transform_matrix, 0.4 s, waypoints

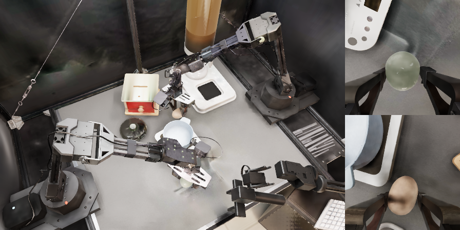R 127 -53 41, -25 8 -96, 92 33 -21, 41. L -151 67 47, 3 -3 -100, -86 -51 -1, 47. Camera -411 264 977, 48 -26 -84, -46 -89 1
right matrix: -0.301 0.920 -0.253 0.127 0.940 0.330 0.082 -0.053 0.159 -0.213 -0.964 0.041; gripper: 0.041
left matrix: 0.509 -0.860 0.035 -0.151 -0.860 -0.510 -0.032 0.067 0.046 -0.013 -0.999 0.047; gripper: 0.047

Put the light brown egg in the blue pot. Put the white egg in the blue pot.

right matrix: -0.133 0.979 -0.153 0.104 0.895 0.185 0.405 -0.063 0.425 -0.083 -0.901 0.138; gripper: 0.023
left matrix: 0.260 -0.964 0.057 -0.081 -0.886 -0.261 -0.383 0.071 0.384 0.049 -0.922 0.137; gripper: 0.028
